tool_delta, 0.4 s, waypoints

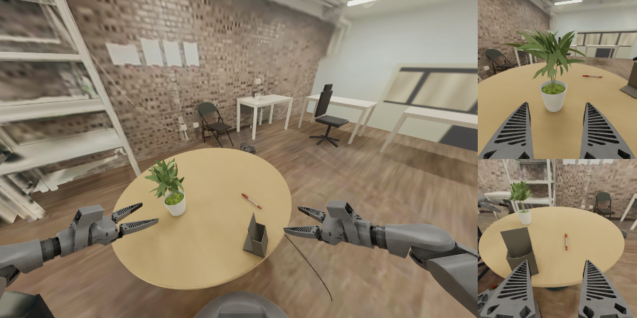R 228 519 363, -63 53 57, 67 0 74, 119. L -377 528 392, 53 39 75, 81 1 -58, 119. Base. Camera 657, 1 54 84, 100 -1 0

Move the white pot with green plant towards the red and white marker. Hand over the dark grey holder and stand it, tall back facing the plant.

R493403528536477473499 L462507544523528491501 B500500500
